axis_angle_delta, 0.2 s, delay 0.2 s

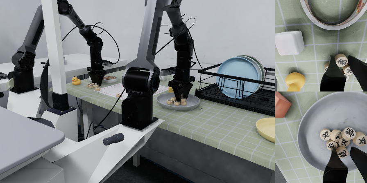R 346 -276 35, 0 0 -100, 96 -29 0, 38. L 360 226 12, -1 1 -100, -17 -99 0, 33. Camera -567 -676 372, 79 54 -30, 57 -82 0

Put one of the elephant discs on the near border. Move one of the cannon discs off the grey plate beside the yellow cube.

right position: 0.0 0.0 0.0; gripper: 1.6
left position: 0.0 -0.1 0.3; gripper: 1.6
